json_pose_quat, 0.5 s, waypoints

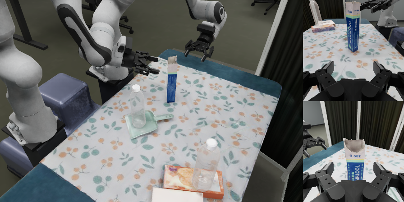R 298 201 195, 78 56 -29, 58 -81 -1, 85. L 352 470 113, -1 -93 -37, -100 1 0, 85. Camera 783 -574 806, -41 62 -67, 83 55 0
{"right": {"position": [0.298, 0.201, 0.195], "rotation": [0.188, -0.765, -0.242, -0.566], "gripper": 0.085}, "left": {"position": [0.352, 0.470, 0.113], "rotation": [0.400, 0.582, -0.588, 0.394], "gripper": 0.085}}

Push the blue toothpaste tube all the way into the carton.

{"right": {"position": [0.294, 0.198, 0.192], "rotation": [0.171, -0.775, -0.248, -0.556]}}
